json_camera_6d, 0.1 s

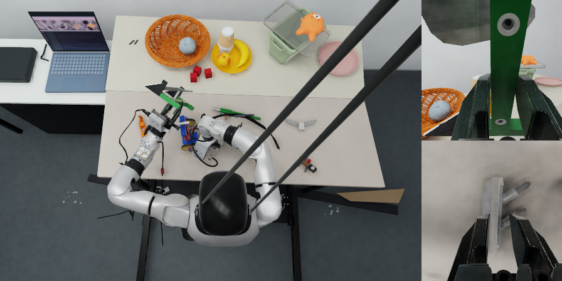R 8 21 1046, 14 39 91, -85 -42 31, 19. L -109 -128 881, 57 -82 -5, 81 57 -13, 20. Camera 1046, 1 -31 -95
{"right": {"position": [0.008, 0.021, 1.046], "rotation": [-0.502, 0.820, -0.275, -0.854, -0.419, 0.309], "gripper": 0.019}, "left": {"position": [-0.109, -0.128, 0.881], "rotation": [-0.129, -0.035, -0.991, 0.809, 0.574, -0.126], "gripper": 0.020}}

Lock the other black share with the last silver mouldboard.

{"right": {"position": [0.013, 0.021, 1.056], "rotation": [-0.505, 0.819, -0.273, -0.852, -0.422, 0.311], "gripper": 0.019}, "left": {"position": [-0.109, -0.128, 0.881], "rotation": [-0.130, -0.035, -0.991, 0.809, 0.574, -0.127], "gripper": 0.000}}
